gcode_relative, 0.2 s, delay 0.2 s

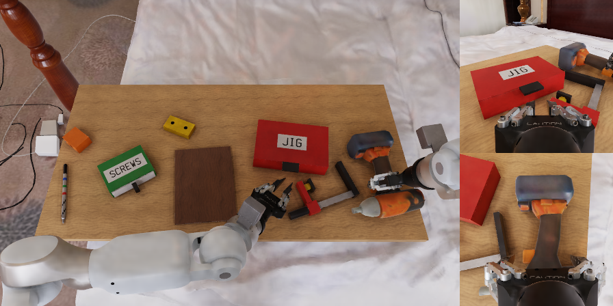R 542 -383 183, 31 6 -95, 19 -98 0, 98. L 533 -129 177, 75 -51 -42, -57 -82 0, 22. Camera 147 -7 987, 50 3 -87, 6 -100 -1

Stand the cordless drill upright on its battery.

T1 G91 G1 X9.6 Y2.0 Z-15.3 A0.0 B0.0 C0.0 S98.3
T2 G91 G1 X-0.1 Y0.6 Z-0.5 A0.0 B0.0 C0.0 S20.4
